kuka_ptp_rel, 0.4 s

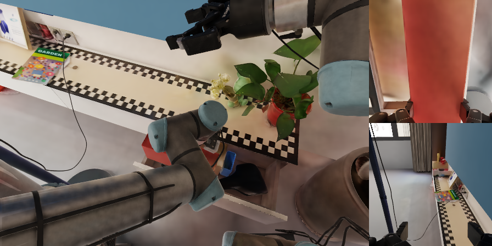R joints 82 -113 105 -107 -29 120, 414 6 795, 33 84 -44, 93 -37 -1, 87. L joints 26 -81 117 -114 -77 -135, 358 8 337, 10 29 -95, -94 35 1, 65. Camera 66 -3 1018, 52 -1 -85, 0 -100 1

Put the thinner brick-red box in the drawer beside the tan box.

R: GRIP(87.5)
L: PTP_REL {A1 0.01, A2 2.23, A3 1.38, A4 -3.61, A5 0.00, A6 0.01}
L: GRIP(26.3)
